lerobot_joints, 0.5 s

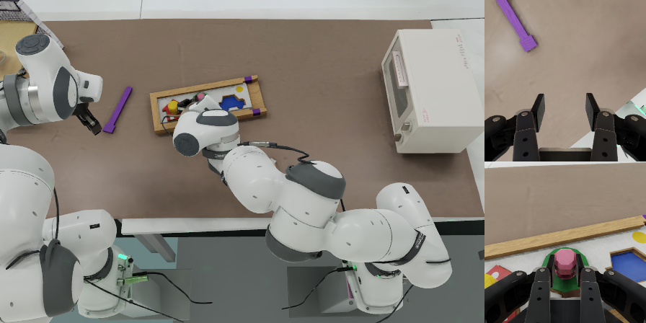R joints 102 51 -58 -107 -28 162 97, 515 120 53, 81 -2 -59, -4 -100 -3, 28. L joints 7 -44 -13 -151 -11 109 54, 330 410 208, 1 0 -100, -73 -69 0, 49. Camera -241 -13 1200, 42 0 -91, -1 -100 0
{"right_j1.pos": 102.2, "right_j2.pos": 51.2, "right_j3.pos": -58.0, "right_j4.pos": -106.9, "right_j5.pos": -28.4, "right_j6.pos": 161.6, "right_j7.pos": 97.1, "right_grip.pos": 32, "left_j1.pos": 7.5, "left_j2.pos": -43.9, "left_j3.pos": -13.2, "left_j4.pos": -151.3, "left_j5.pos": -10.8, "left_j6.pos": 109.4, "left_j7.pos": 53.8, "left_grip.pos": 56}

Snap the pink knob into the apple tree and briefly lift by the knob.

{"right_j1.pos": 102.8, "right_j2.pos": 51.9, "right_j3.pos": -58.8, "right_j4.pos": -107.9, "right_j5.pos": -29.4, "right_j6.pos": 163.6, "right_j7.pos": 97.4, "right_grip.pos": 78, "left_j1.pos": 7.5, "left_j2.pos": -43.9, "left_j3.pos": -13.2, "left_j4.pos": -151.3, "left_j5.pos": -10.8, "left_j6.pos": 109.4, "left_j7.pos": 53.8, "left_grip.pos": 56}
